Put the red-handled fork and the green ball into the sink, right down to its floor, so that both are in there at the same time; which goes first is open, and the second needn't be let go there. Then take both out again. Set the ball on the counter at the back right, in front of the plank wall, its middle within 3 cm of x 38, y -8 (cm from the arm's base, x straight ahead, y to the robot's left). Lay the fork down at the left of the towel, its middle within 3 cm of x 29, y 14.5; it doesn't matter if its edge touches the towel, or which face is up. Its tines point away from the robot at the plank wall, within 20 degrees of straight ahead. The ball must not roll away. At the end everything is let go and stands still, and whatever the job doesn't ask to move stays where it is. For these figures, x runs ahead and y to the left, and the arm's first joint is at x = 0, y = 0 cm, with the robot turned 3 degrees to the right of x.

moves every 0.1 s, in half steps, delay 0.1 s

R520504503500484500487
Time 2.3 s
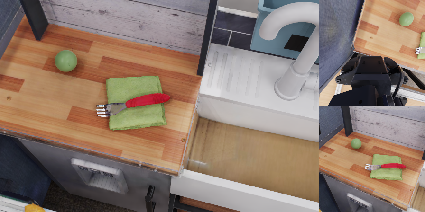C563 R429623321504600503400504491052

R544506506498470500487
R558510508498468500492
R559508510500468502500
R562508509500468500500
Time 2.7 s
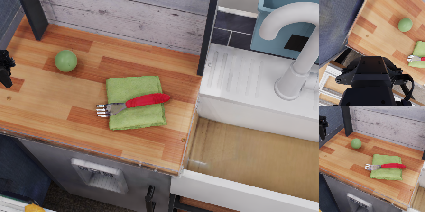C563 R436624321504600501406504467039

R562508509500470500500
R562508509500468502500
R562508509500468502500
R562508509500470500500
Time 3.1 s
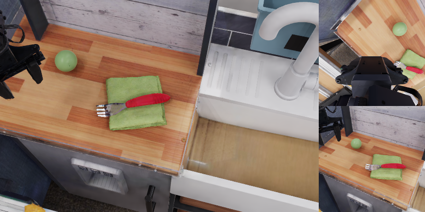C563 R447626322503600501418503442039

R562508509500468500500
R562510509500468500500
R560512506500470500500
R560512506498468501500
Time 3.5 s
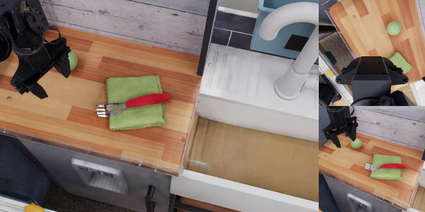C563 R458627324502600503438503422039

R562514507498468501500
R562514507498470501500
R562512507498468500500
R561512511500468500500
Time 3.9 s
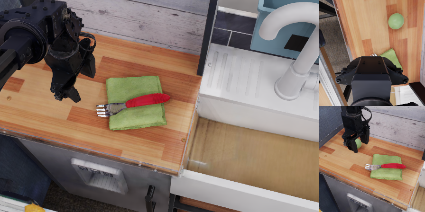C563 R469629323501600500461501408039

R561512511502468500500
R562514509500470502500
R564516509500468502500
R562518509500468500500
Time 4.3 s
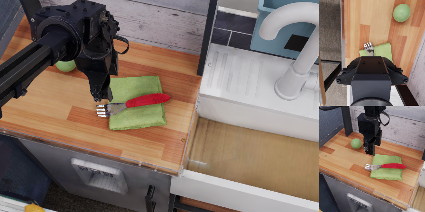C563 R480631325500600500489500401039

R560522508500468500500
R550530506500472500500
R538534505500478500500
R528530503500482500500
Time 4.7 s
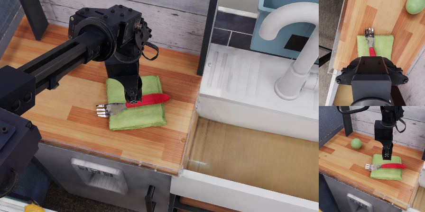C563 R490636326499600500513500401039

R518526502500494500500
R512522503
R505520503
R504520501
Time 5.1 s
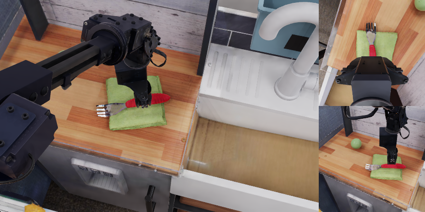C563 R492640327499600500519500402039

R504520499
R504520499
R504520499
R502514499
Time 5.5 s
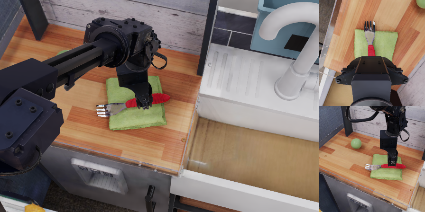C563 R493643327500600501519501402039

R502508499
R502506499
R504506499
R504506499
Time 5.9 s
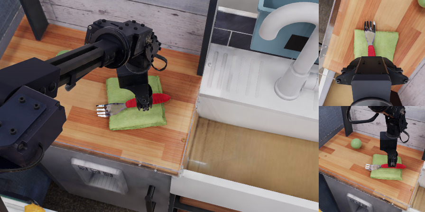C563 R493644327499600501519501402039

R502504499
hold
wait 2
R502510500
R502520500
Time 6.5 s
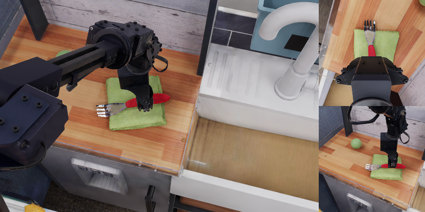C563 R493644327499600501518501402039

R502522500
R502514500
R502510500
R502512500
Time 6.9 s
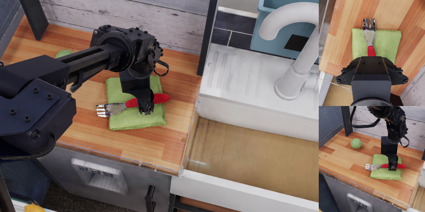C563 R493648327499600501518501402039

R500516500
R500512500
R500508500
R500506500
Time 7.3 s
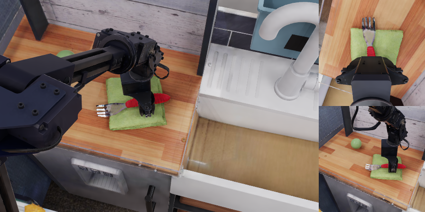C563 R493650327499600501517501402039

R500504500500498500461
R500502500500498500461
R499504498498498500475
R499504498498498500480
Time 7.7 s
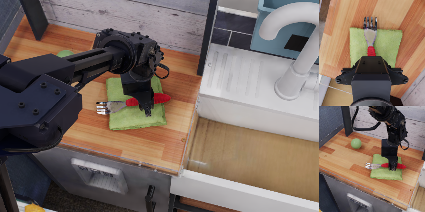C563 R494650328499600502517502402021

R499502498498498501480
R499502498498498501480
hold
hold
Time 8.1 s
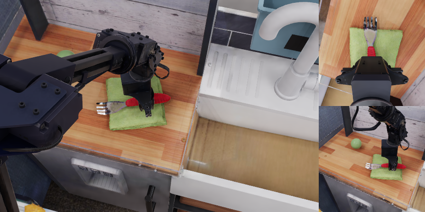C563 R494650328499600501518502402021

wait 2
R500476500500502500490
R502450499500506500490
R519430496502518499490
R540420497505528497490
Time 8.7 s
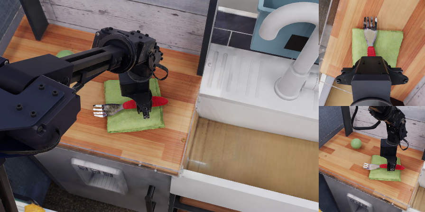C563 R493648326497600497517497401021

R561440494507532496490
R571466488507532496490
R575482479502532499490
R573488476502532499490
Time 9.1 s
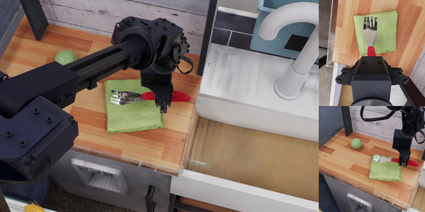C563 R503639324498600500498500400021

R572492474502532499490
R572492472502532499490
R572490472502532499490
R571490472500532498490
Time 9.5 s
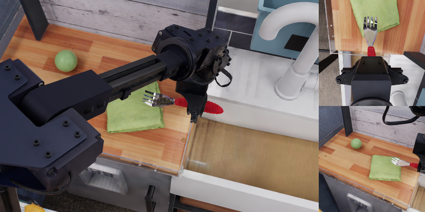C563 R517639319498600501479501402021

R571492470500532498490
R571492470500530498490
R571492468500530498490
R573490470500530498490
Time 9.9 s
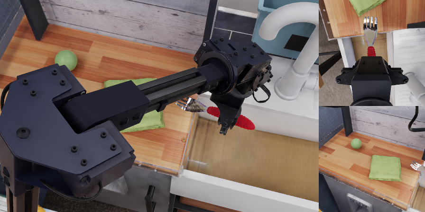C563 R529639314498600501461500408021

R562512474500532498490
R548534479500530498490
R532550485500528498490
R527558492501530496490
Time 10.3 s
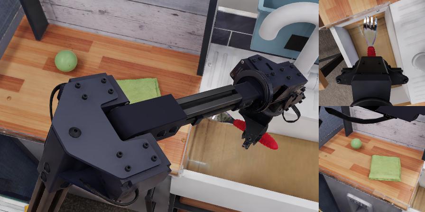C563 R539644309497600500443498418021

R517562496501526496490
R513562497501520496490
R509564498500512498490
R507564498
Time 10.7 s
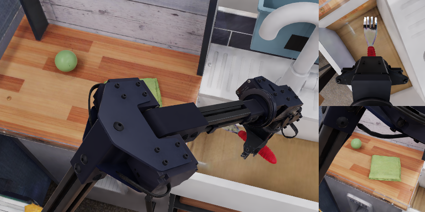C563 R542657308499600501432500427021

R507538498
R506528499
R510528502503502497490
R508530502
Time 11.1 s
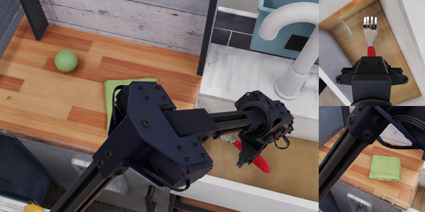C563 R542667308498600500431499427021

R506524501
R508514502
R511510505503504495490
R511506505503502495490
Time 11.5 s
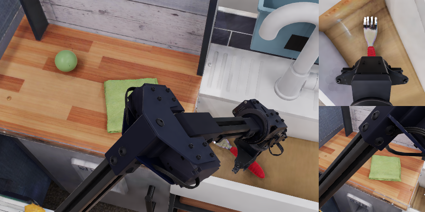C563 R541673307497600500431497428021

R511506505
R511506505
R511506505
R511504505
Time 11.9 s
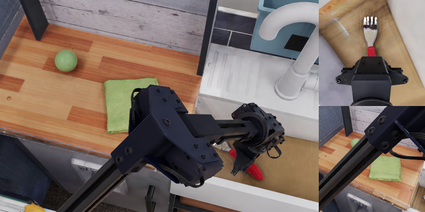C563 R541677307497600500431498428021

R513498505503502495490
R511494505503502495490
R511492505
R509492504
